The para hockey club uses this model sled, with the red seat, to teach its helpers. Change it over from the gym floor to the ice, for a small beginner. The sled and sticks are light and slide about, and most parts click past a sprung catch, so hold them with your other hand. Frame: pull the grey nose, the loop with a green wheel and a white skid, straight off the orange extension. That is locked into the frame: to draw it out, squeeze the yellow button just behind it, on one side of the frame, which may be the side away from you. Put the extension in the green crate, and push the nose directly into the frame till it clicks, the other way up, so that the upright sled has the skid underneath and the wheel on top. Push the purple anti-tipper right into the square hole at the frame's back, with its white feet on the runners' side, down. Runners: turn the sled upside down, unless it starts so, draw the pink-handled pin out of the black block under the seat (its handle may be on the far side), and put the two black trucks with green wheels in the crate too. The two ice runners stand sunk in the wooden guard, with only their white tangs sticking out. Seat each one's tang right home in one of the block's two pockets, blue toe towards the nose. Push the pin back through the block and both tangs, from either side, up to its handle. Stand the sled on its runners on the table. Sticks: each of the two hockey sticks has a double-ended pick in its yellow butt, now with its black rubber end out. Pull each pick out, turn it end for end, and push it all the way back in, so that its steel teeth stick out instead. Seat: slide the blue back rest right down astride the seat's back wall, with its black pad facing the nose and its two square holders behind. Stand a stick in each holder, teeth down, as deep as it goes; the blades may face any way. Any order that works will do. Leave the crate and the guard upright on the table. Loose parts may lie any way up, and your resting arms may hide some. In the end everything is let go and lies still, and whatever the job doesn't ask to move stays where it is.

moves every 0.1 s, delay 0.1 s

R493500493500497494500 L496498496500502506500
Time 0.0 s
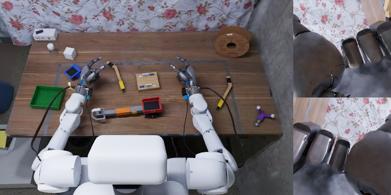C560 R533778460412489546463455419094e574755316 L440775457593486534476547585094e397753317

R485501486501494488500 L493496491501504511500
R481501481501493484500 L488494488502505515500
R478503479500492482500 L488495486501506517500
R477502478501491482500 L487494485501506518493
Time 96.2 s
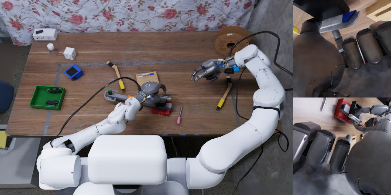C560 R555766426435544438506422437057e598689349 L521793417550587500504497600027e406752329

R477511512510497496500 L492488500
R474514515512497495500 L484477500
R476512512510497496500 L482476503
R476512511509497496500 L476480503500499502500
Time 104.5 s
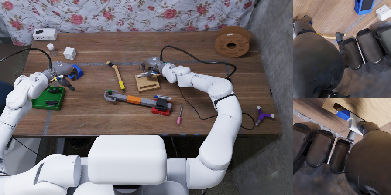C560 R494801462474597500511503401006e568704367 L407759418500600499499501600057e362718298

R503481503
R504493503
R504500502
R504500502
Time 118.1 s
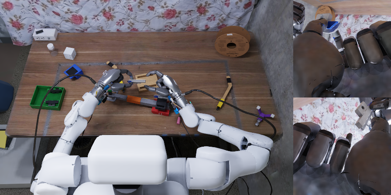C560 R498761421405524521483516403048e600729323 L479764424576564513495486599009e399758299

R501501502 L503502506503501507493
R502501502 L502500504502501504493
R502500501
R501500501
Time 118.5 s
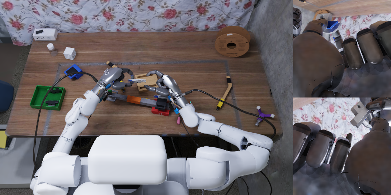C560 R498761421405524521483516403048e600729324 L480764425572568514497483598009e399757301

hold
hold
R493503502501499499490
R488504504502499499490
R485503503
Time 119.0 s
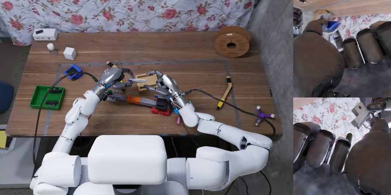C560 R496762422405525521483518403041e599730324 L480764425572568514497483599009e399757301

R490502502
R492502502501499500489
R493502502501499499489
R492502501
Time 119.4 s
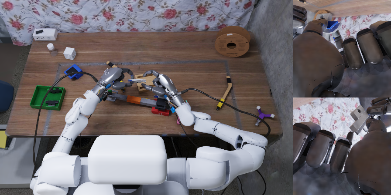C560 R493763423405525521484519403029e597732326 L480764425572568514497483599009e399757301

R491502501
R491503501501498500500
R492502501
R496501500500499500471
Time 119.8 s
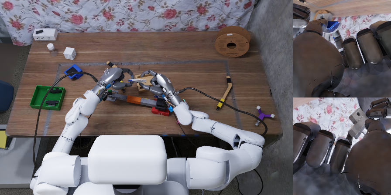C560 R491764424405525520485520403029e595733328 L480764425572568514497483599009e399757301

R497500499500500500471
R499501499500500500494
R499501499500500500494
R499501499500500500494
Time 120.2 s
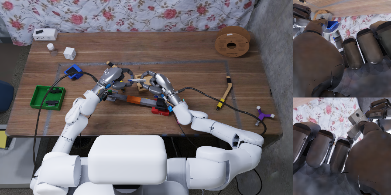C560 R490764424405525520485520403008e594734328 L480764425572568514497483599009e399757301

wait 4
L500500499499500500526
L500500499500500500526
L500499500500500499516
hold
hold
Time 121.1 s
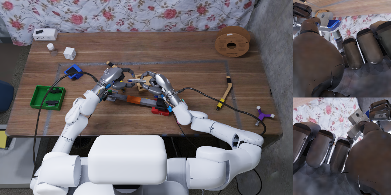C560 R490764424405525520485520403008e594734328 L480764425572568514497483599030e398757301

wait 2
L489490498
L478481496
L480483498
L475490498500499505505
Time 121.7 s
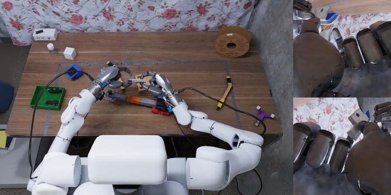C560 R490764424405525520485520403008e594734328 L475759424573567514497484599030e395756300

L469494496498499509505
L466492498499498509500
R510501494498501500494 L466495498499499510505
R519503487496502501494 L464500497498500512505
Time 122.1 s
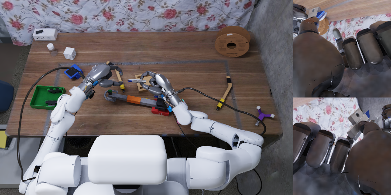C560 R491764423405525519485519403008e596733326 L463757422564576512498487599036e389752298

R522505486495503501494 L466499499499499512500
R523508483495503501494 L466499499499499512506
R527510480494503501494 L465500497498499513505
R527511481494503501494 L467499498498499512500
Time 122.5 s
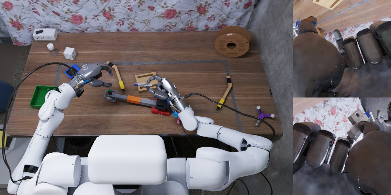C560 R501767416406526522481512403008e601729321 L448758421549587509499490599041e381746298

R525514482495504501494 L467499498498499511506
R524517482495504502494 L465500498498499512506
R522519482494503501494 L467500498499499512500e482480500
R522521483494502501494 L467500498499500512505e483479500
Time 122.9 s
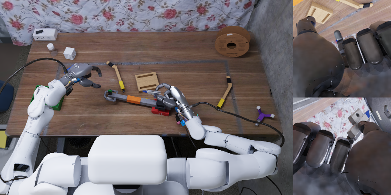C560 R510773409407526524476505403008e605726314 L435758420534594507499493600046e375739298

R523522484495503501494 L465501497497500513505
R522523485496503501494e502504485 L467501498498499512500
R515523490497502500494e498509488 L468500499498499511506
R508520495 L470501498498500510506
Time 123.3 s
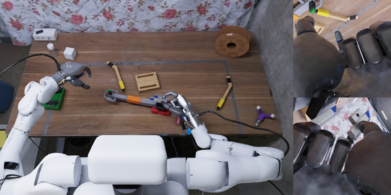C560 R518782404407527526473499404008e606727310 L422759419519598503500497600052e370732298

R503515497499501501494 L473500499499500509500
R503512498 L478501499499499508500
R502507499 L488501499499499505500
R500503499 L491500499499500504500
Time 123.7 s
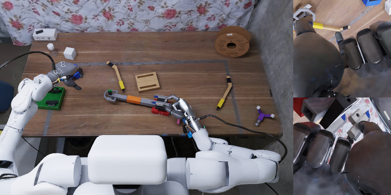C560 R520787403407526527472498404008e605730309 L414759419509600502499498600054e367728298

L489500499499500504500
L489500500500500504500
L490500500500500503500
L492501499499500503500
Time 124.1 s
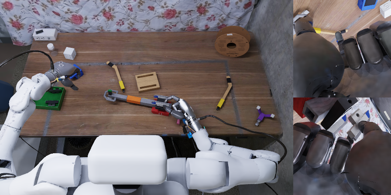C560 R520787403407526527472498404008e604730309 L410759418504600501499499600055e366727298

Re499503494 L492500499499500503500
Re499503494 L492500500500500503500
L493500500
L496501500
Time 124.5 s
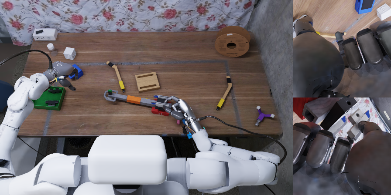C560 R519787403407526526472498404008e604731308 L407760418501600500499500600055e366726298

hold
hold
hold
hold
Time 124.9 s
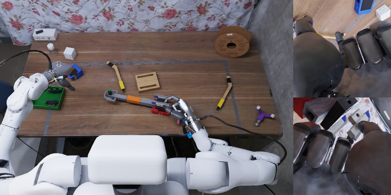C560 R520787403407526527472498404008e604731308 L407760418501600500499500600055e366725297

hold
R500503501
R501506502
R502506502501501500494
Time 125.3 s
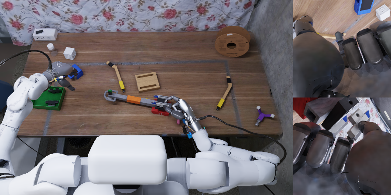C560 R520788403407526527472498404008e604732308 L407760418501600500499500600055e366725297

R501504502
R500504501
R500504500
R500505499
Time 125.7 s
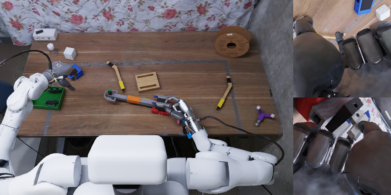C560 R520790404408526528471499404008e602734308 L407760418501600500499500600055e366725297

R500507499
R500505500e495507496
R500505499e495507495
R500505500
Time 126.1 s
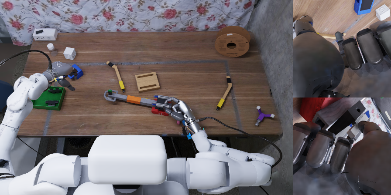C560 R520792404408526528471499404008e601736308 L407760418501600500499500600055e366725297

R500504500
R500504500
R500506500
R500506500
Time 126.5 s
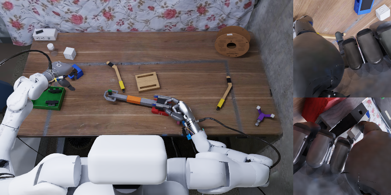C560 R520793404407525528471499404008e600738307 L407760418501600500499500600055e366725297

R500500500500500500494
R500500500
hold
hold
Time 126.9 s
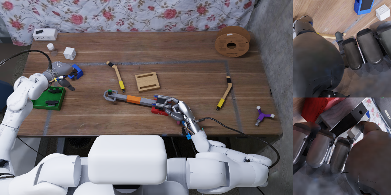C560 R520793404407525528471499404008e599738307 L407760418501600500499500600055e366725297

hold
R500501500500500500523
R500501500500500500523
R500500500500500500515
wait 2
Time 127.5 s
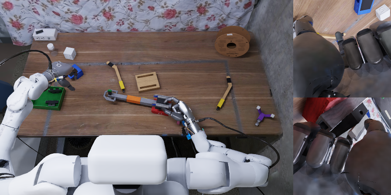C560 R520794404407525528471499404026e600737307 L407760418501600500499500600055e366725297

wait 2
R514497496
R528493491501499499500
R527496493
R526497494502496493500
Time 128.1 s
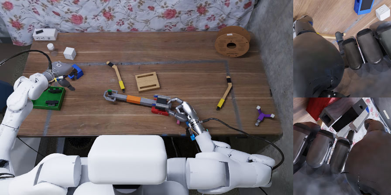C560 R527792402407526527472500404026e602734307 L407760418501600500499500600055e366725297

R528496493504493488500
R531497497506492484500
R524498499506491484500
R521498499506491484500
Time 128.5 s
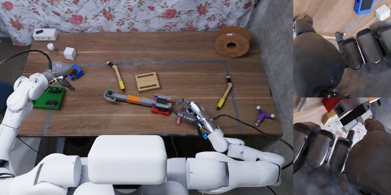C560 R536792399411542518485510402026e607727307 L407760418501600500499500600055e366725297

R522497499507491484500
R521497499507491484500
R520498499506491484500
R518499499506490485500e505488500
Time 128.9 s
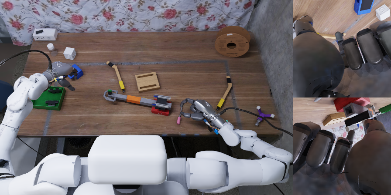C560 R544792397421560511502520402026e610720308 L407760418501600500499500600055e366725297

R517499499506490485500e504490499
R514499500507491484500
R512500499507491484500
R508501498506491485500
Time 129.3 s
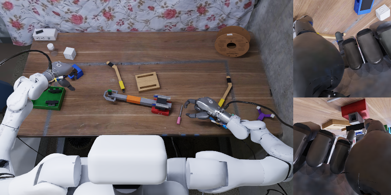C560 R550793396435576506522526406026e612715308 L407760418501600500499500600055e366725297

R506501499506491485500
R503501499506490484505
R501502499507490484505
R498502499507491485506
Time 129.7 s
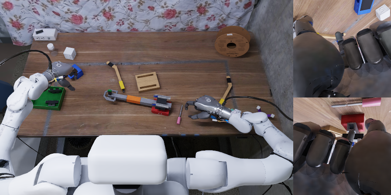C560 R551795395453588505540527412030e613709308 L407760418501600500499500600055e366725297

R496504498506491485500
R492504497506490485506
R490504498506490485505
R488505498506490485506e501498496
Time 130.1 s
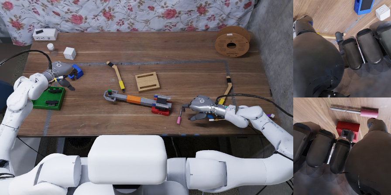C560 R549798393473596507557522421037e614705308 L407760418501600500499500600055e366725297

R487505498507490485500e500501496
R484506498507490485505
R484506497506491486500
R488502498504494492500
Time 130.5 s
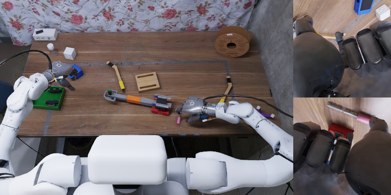C560 R544802392494599514572514432043e614705307 L407760418501600500499500600055e366725297

R491501499503495493505
R493503500504495492505
R490502500504495493500
R492502500503496494500e497512498
